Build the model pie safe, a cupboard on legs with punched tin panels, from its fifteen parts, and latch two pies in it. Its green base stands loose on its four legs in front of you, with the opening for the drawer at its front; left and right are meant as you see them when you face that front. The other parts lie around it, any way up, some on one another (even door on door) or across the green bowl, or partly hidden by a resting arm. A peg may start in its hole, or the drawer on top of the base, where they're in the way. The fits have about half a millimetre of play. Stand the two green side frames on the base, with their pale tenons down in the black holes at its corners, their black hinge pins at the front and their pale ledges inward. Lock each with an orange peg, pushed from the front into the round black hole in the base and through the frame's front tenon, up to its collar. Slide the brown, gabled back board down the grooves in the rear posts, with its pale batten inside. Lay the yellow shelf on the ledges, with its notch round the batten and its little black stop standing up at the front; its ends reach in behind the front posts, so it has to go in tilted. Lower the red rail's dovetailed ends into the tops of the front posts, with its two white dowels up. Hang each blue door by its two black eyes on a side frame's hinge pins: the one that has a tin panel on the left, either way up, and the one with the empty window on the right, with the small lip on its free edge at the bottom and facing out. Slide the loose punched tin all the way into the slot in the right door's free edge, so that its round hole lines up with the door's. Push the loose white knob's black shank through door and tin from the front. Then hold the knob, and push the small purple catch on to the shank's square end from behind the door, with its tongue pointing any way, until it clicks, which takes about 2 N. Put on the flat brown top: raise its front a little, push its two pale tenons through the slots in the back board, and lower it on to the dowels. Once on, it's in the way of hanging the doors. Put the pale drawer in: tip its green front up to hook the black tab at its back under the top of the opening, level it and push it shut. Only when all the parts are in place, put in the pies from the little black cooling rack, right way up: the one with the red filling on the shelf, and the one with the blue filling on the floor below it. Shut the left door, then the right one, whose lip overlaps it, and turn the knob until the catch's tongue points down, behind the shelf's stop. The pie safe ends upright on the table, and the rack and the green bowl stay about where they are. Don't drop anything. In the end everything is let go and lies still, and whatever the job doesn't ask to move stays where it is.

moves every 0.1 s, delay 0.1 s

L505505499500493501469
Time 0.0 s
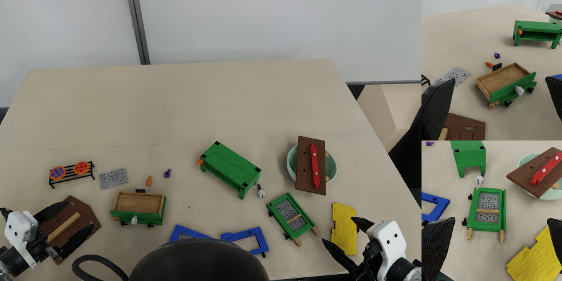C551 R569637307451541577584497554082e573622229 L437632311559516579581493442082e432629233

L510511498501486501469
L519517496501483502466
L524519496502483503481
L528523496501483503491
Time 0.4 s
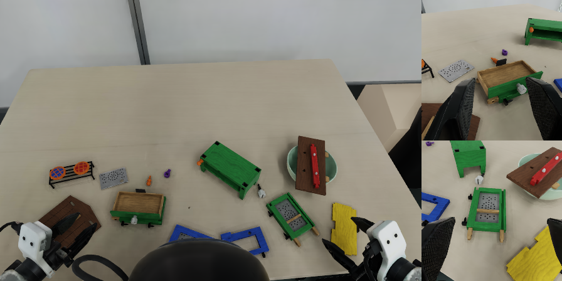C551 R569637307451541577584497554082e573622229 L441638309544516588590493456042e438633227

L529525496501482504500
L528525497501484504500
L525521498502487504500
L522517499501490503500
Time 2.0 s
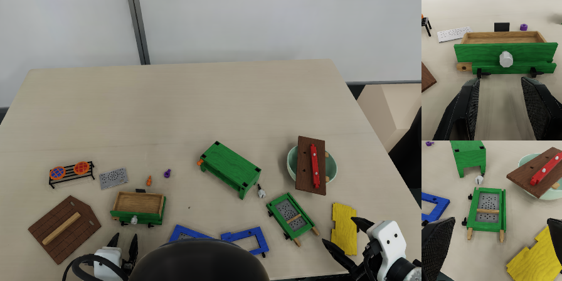C551 R569637307451541577584497554082e573622229 L456658310504518598600500496038e464640220

L506498501
L506498501
L506498501
L505498501
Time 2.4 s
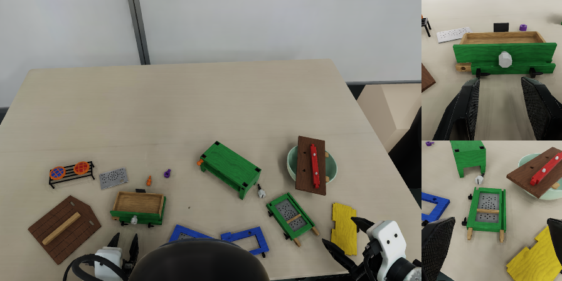C551 R569637307451541577584497554082e573622229 L456657310504517598600500496038e464640220

L503498501
L502498501
hold
hold
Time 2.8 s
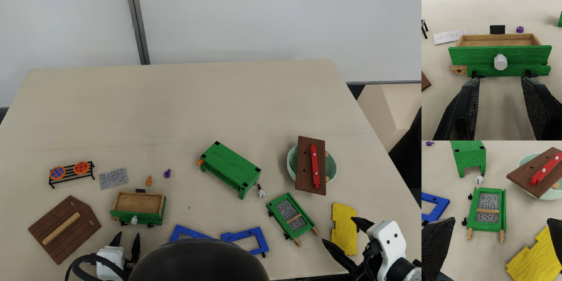C551 R569637307451541577584497554082e573622229 L457657310505517599600499495038e464640220

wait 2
L501501507
L502502514
L503504515499501499500
L502506508
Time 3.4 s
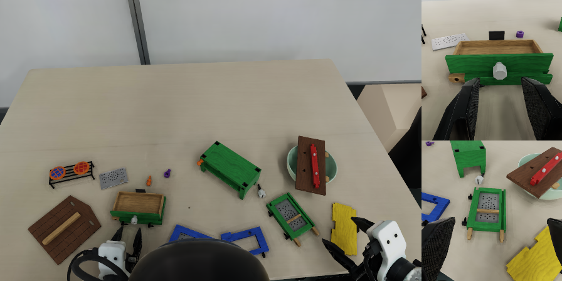C551 R569637307451541577584497554082e573622229 L458656314505515599600499495038e464641223

L500505506
L500504507
L500504508
L500504508
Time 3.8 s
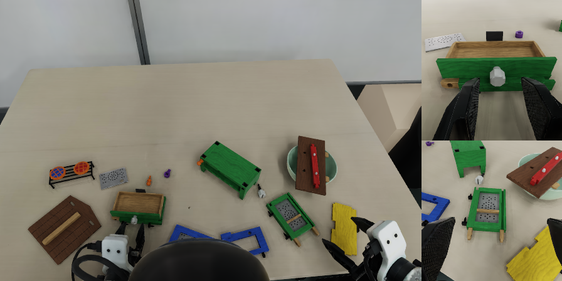C551 R569637307451541577584497554082e573622229 L459657317506516599600498494037e464643226

L500504508
L499504508
L499503505
L498502502500500501463
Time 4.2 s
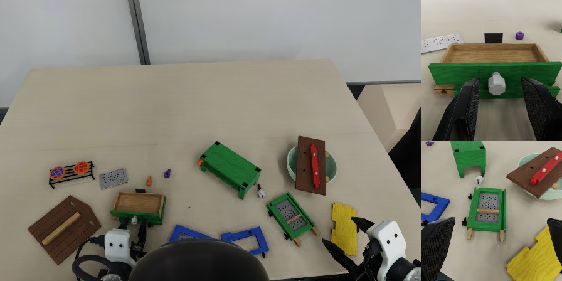C551 R569637307451541577584497554082e573622229 L459658319506516598600498494037e464644229

L498502500500500501463
L498501500500500501478
L499500500500500501487
L499500500500500501487
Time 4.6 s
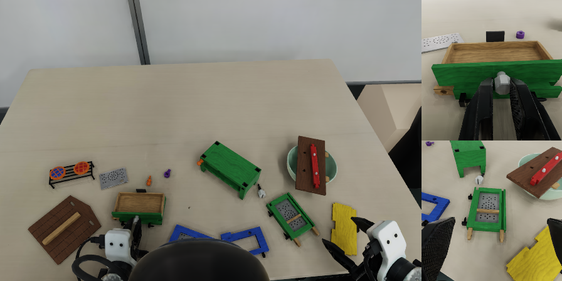C551 R569637307451541577584497554082e573623230 L459658320506516598600498494014e463644229

L499500500500500501487
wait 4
R489499510502494503500 L500495500
R478497519505488506500 L500489500
R470497525506486507500 L499479500
R469499525504487506500 L499473501
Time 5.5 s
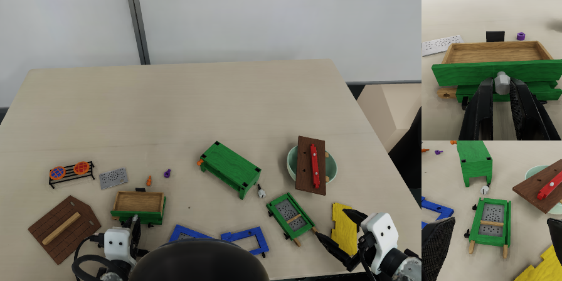C551 R564636311443535574579498561082e574624234 L459656320506517598600499494014e463644229

R471500523503488505500 L498473501
R471500523503488505500 L505470504498502499490
R470500524504488505500 L511465508497504499490
R472500522503490505500 L514468508496505500490
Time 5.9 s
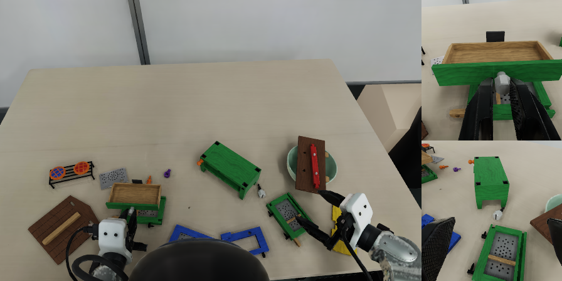C551 R553634320430527567569500572082e573627245 L459646321506518598600501493014e461644232

R483502512501494503500 L518479505491509501490
R493502504 L522487505486512503490
R497500501 L526494504483515504490
R497498501 L529500502482516505490
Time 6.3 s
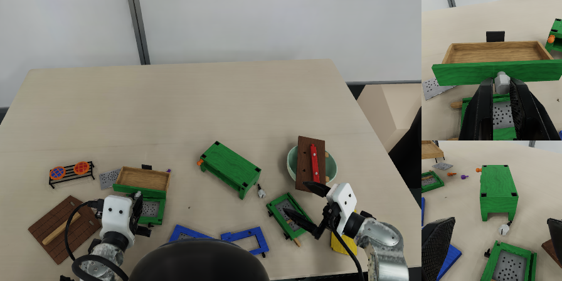C551 R548635324426524562565501576082e572628251 L464636325516527595598504483014e456645246

R497497502 L530506501481516505490
R497497502 L533507502481516505490
R498498501 L535511502480516505490
L538510501479517504490e477465540
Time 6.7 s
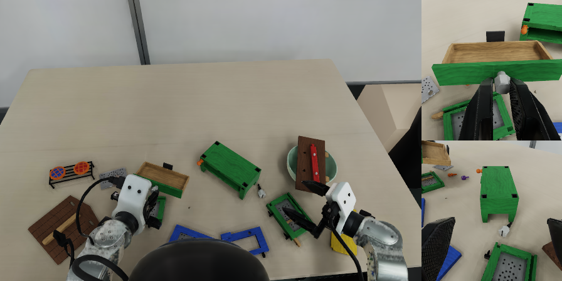C551 R548635325425523562564501577082e572628251 L473636328528546585594507465014e451640264

L544507499479519502490
L544509499479519501490
L528509499486512501490
L523508500489509502490
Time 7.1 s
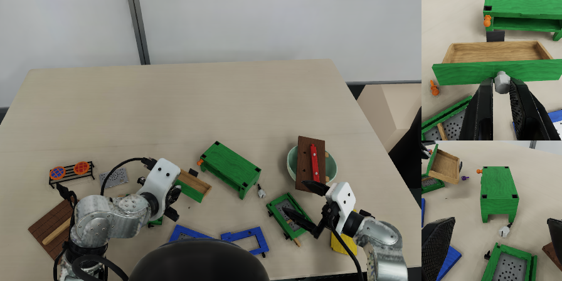C551 R548635325425523562564501577082e572628251 L486638329540564566584503446014e447629277

L522505502491508501490e501481515
L524503504491509501490e501478517
L518503502493506500490
L515501502496504499490
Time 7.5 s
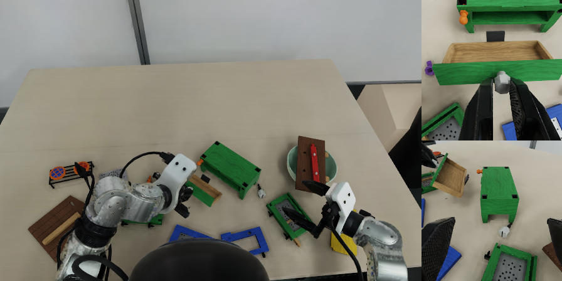C551 R548635325425523562564501577082e572628251 L492642330543572555579500438014e447623282

L512499504498502499490
L512497506e499487507
L511497506499502498490e497485506
L512497504499502498490
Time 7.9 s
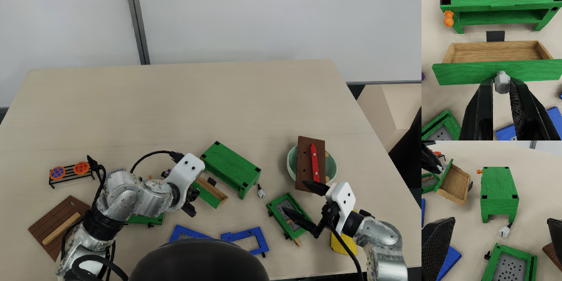C551 R548635325425523562564501577082e572628251 L495644331543575551577499436014e449621285

L514497503498502497490
L511495505499501498490
L508494505e499489505
L505493505e497490503
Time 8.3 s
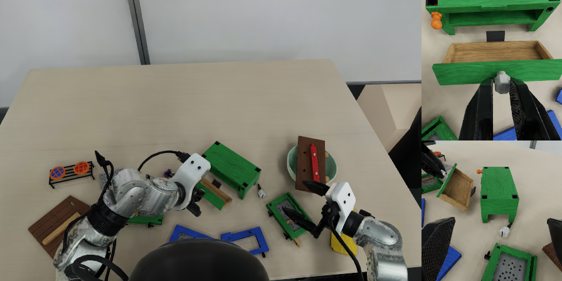C551 R548635325425523562564501577082e572628251 L498645331544576548576497435014e449618286

L505492502501500497490
L506492502501501496490
L504490503501500497490
L503491503
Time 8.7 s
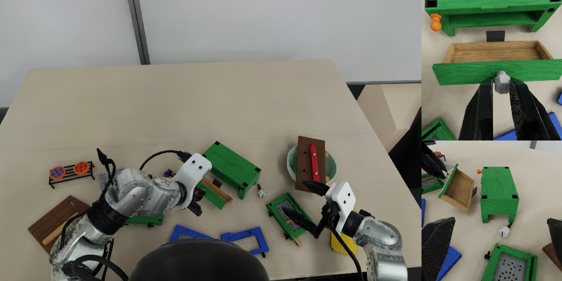C551 R548635325425523562564501577082e572628251 L499645331544576548576497435014e448617286

L502493503
L503495501
L502497501
L501498500
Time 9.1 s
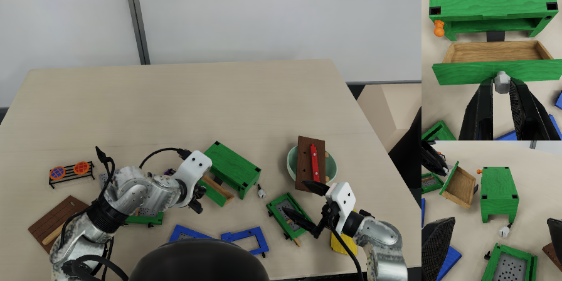C551 R548635325425523562564501577082e572628251 L499644332545575548576497435014e448616287

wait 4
L500499501500500499490
L500499502500499498490
L501499504
L500500505
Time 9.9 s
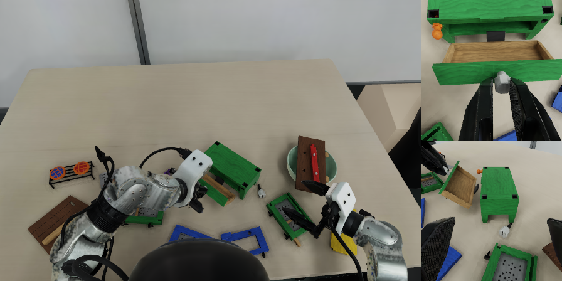C551 R548635325425523562564501577082e572628251 L500643332546575548576495435014e448616287

L500501504
L500501503
L499502502
L499501501
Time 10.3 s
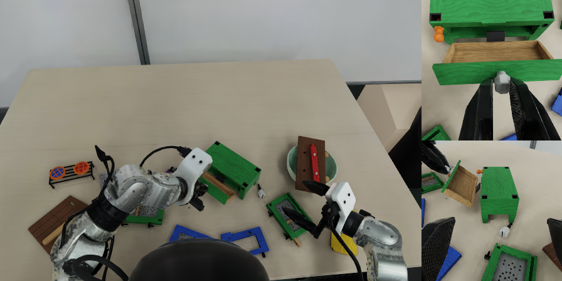C551 R548635325425523562564501577082e572628251 L500643333547574548576494435014e449616287

hold
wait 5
L501501502
L502501504
L503500505
